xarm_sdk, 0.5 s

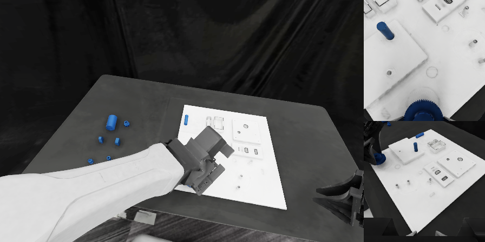R 287 -334 116, 48 64 -59, 79 -61 -2, 30. L 299 1 44, 36 -29 -89, -63 -77 -1, 58. Camera 128 34 548, 61 6 -79, 17 -98 5
right.set_servo_cartesian([287.0, -334.4, 116.2, -177.8, -53.6, 50.3])
right.set_gripper_position(342)
left.set_servo_cartesian([299.1, 1.4, 44.0, -179.6, -27.4, -39.6])
left.set_gripper_position(671)

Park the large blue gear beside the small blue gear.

right.set_servo_cartesian([287.0, -334.4, 116.4, -178.0, -53.6, 50.4])
left.set_servo_cartesian([384.8, 111.6, 80.7, -179.7, -29.7, -21.7])
left.set_gripper_position(204)
